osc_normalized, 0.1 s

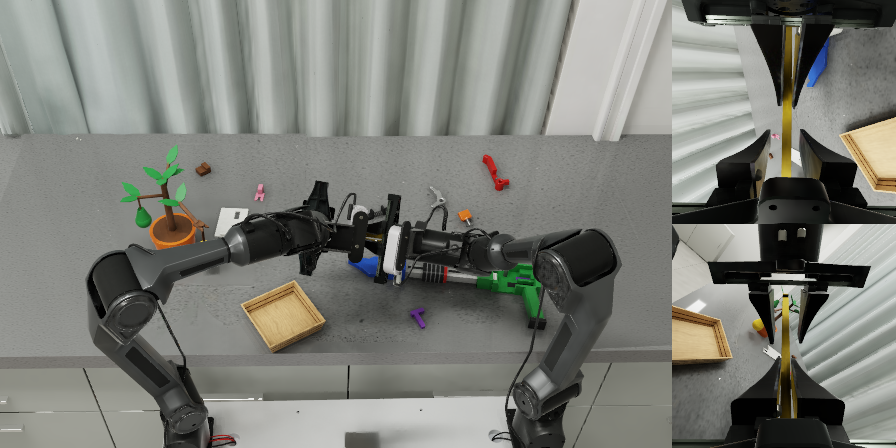R 257 8 152, 35 93 -8, 65 -17 74, 10. L 252 66 170, 73 -14 -67, -65 17 -74, 32. Camera -653 64 1065, 71 -2 -70, -2 -100 0

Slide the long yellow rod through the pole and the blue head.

[0.000, 0.000, 0.000, 0.000, 0.000, 0.000, 1.00, 0.000, 0.000, 0.000, 0.000, 0.000, 0.000, 0.42]
